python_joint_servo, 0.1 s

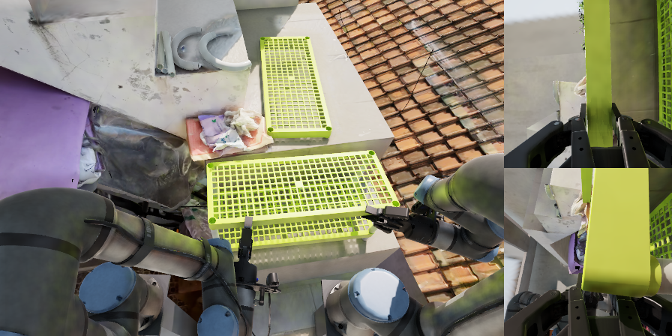R joints -129 -102 -135 -126 160 -98, 231 -348 255, 32 95 1, 7 -1 -100, 32. L joints -169 -98 -142 -107 196 -76, 185 -8 263, 100 -8 6, 6 4 -100, 32. Camera -153 -29 1019, 57 2 -82, 3 -100 0
right.servo_j([-2.252, -1.787, -2.351, -2.206, 2.785, -1.710])
right.gripper.move(0.032)
left.servo_j([-2.955, -1.715, -2.477, -1.876, 3.417, -1.330])
left.gripper.move(0.032)

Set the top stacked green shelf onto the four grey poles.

right.servo_j([-2.252, -1.795, -2.354, -2.196, 2.785, -1.710])
right.gripper.move(0.000)
left.servo_j([-2.955, -1.725, -2.479, -1.863, 3.416, -1.331])
left.gripper.move(0.000)
